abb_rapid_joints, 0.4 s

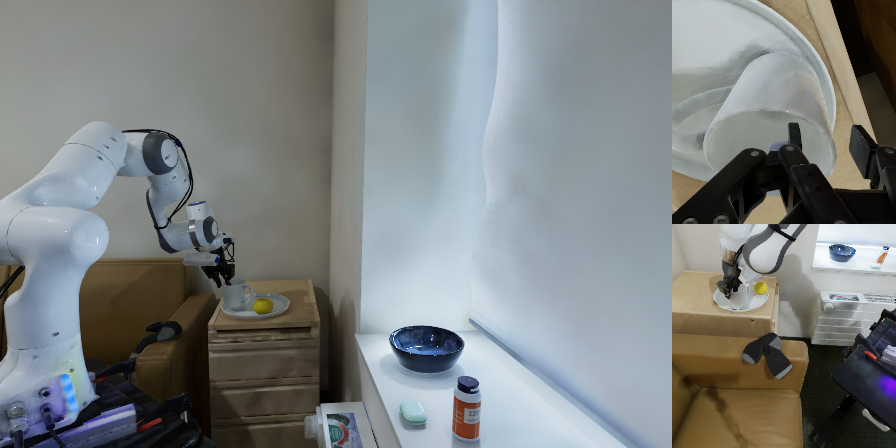R joints 30 46 -1 -95 -17 158 25, 663 359 51, 33 4 -94, -29 95 -6, 42. Camera -213 -853 482, 79 60 -13, 61 -79 1
MoveAbsJ [30.3,45.8,-1.4,-95.0,-17.1,158.1,25.1], vmax, fine, tool0;
g_MoveTo 41.8;

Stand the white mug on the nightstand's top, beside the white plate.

MoveAbsJ [30.1,49.7,-1.5,-91.3,-17.0,159.3,25.1], vmax, fine, tool0;
g_MoveTo 42.4;
